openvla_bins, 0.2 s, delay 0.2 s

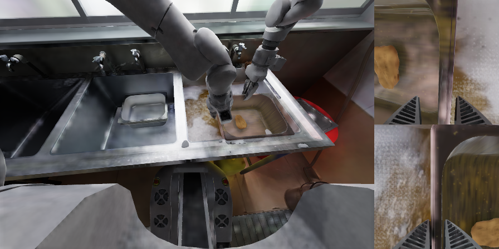R 322 -155 634, 1 62 78, 9 78 -62, 18. L 171 -50 592, 28 26 92, -95 24 22, 49. Base. Head 0 57. Camera 449, 0 -55 -84

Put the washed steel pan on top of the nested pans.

128 128 128 128 128 128 0 129 129 129 133 130 126 107 128 128 128 128 128
